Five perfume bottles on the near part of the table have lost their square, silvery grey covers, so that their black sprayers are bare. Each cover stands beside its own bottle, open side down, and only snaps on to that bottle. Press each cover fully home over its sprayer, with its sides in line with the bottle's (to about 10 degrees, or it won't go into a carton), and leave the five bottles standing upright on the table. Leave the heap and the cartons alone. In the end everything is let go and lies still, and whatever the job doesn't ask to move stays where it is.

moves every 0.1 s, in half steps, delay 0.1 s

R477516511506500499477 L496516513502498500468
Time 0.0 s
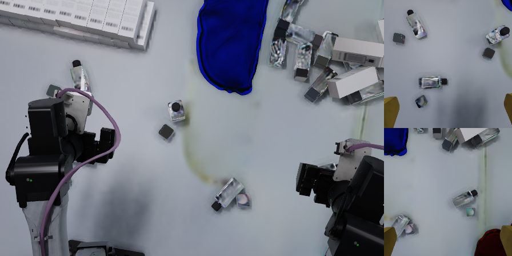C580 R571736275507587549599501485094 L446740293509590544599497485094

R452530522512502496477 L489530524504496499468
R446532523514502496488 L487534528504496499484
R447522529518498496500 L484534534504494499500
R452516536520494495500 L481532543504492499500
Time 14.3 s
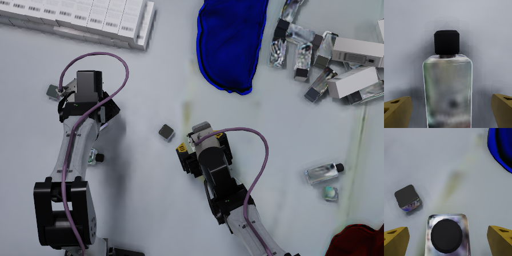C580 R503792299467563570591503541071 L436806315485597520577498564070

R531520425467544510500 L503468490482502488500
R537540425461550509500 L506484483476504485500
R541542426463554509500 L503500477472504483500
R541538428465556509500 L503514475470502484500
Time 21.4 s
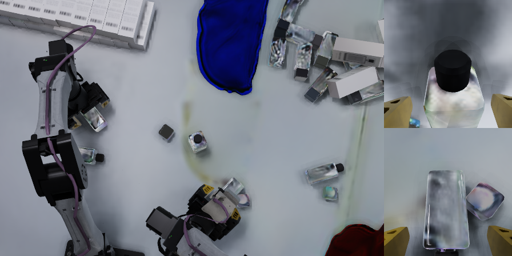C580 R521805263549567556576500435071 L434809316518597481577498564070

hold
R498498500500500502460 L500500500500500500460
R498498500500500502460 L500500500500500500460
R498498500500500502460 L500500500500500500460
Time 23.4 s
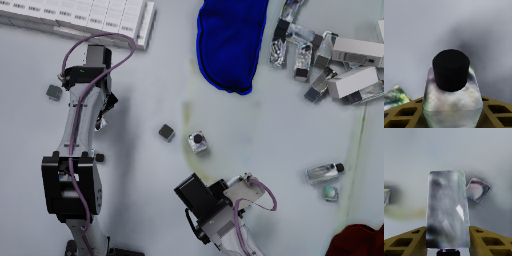C580 R523785265519593531559515421034 L435801316472596495571524567034

R468484490475494540490 L473468522536482548490
R469488492480494531490 L473466524538484546490
R469492492485492524490 L473466522542484545490
R473494497490494519490 L473464526544484545490
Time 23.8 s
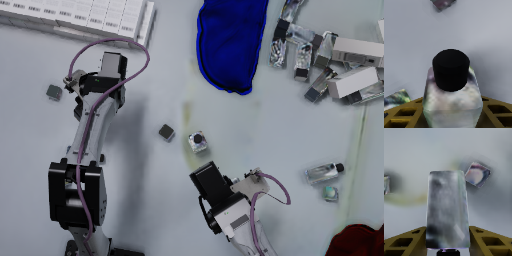C580 R522784264504598520556515418034 L434799316454589505563528572034

R476496501490496515490 L473462528546484543490
R478498503490496515490 L474462532546486543490
R478500503488498516490 L476464531543486539490
R478504505484498518490 L476466531539488535490
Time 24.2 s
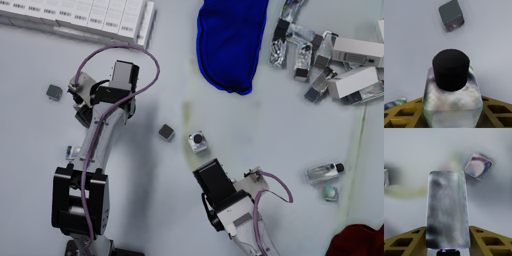C580 R521783263499599517555514418034 L433797317439578516555527579034

R476510503475500525490 L478470529534488530490
R474516503468502532490 L477474525532488526490
R472518502463502541490 L479478525530488526490
R469518498461502545490 L481484523530488528490
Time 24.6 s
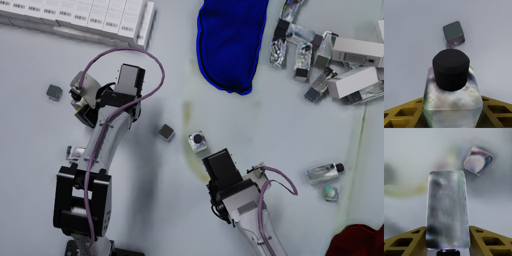C580 R521786264491599506551510414034 L431795320431569522550523583034

R465514494464502549490 L483490524535488534490
R463512495466504553490 L483500522537486540490
R463510495469506556490 L481508523540484541490
R465510494469508556490 L481512523544484541490
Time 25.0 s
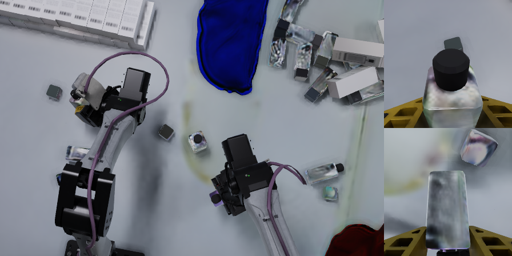C580 R521790265471595490544504410034 L430795322422555529545518588034

R465512492471510558490 L481512523546482541490
R464516488471512560490 L483510522549482540490
R466518488476510551490 L487508522543486535490
R467516492483506542490 L488508514534488526490
